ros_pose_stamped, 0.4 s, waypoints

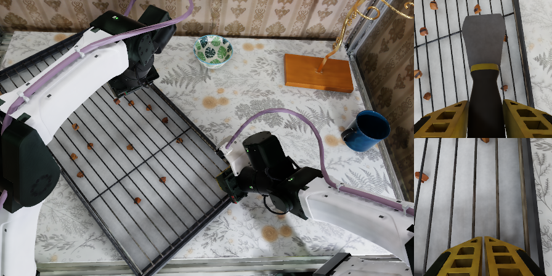R 249 -100 47, 36 51 -78, 65 -74 -18, 0. L 442 127 156, 38 28 -88, 57 -82 -1, 30. Camera -11 -5 727, 47 -8 -88, -3 -100 7
right_pose: {position: {x: 0.2490, y: -0.0997, z: 0.0469}, orientation: {x: -0.892, y: -0.309, z: -0.267, w: 0.192}}
right_gripper: {position: 0.0000}
left_pose: {position: {x: 0.4420, y: 0.1273, z: 0.1557}, orientation: {x: -0.927, y: -0.286, z: -0.231, w: 0.078}}
left_gripper: {position: 0.0304}

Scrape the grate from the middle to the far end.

right_pose: {position: {x: 0.2405, y: -0.1080, z: 0.0328}, orientation: {x: -0.904, y: -0.308, z: -0.237, w: 0.180}}
left_pose: {position: {x: 0.3806, y: 0.0942, z: 0.1778}, orientation: {x: -0.922, y: -0.309, z: -0.226, w: 0.056}}
left_gripper: {position: 0.0000}
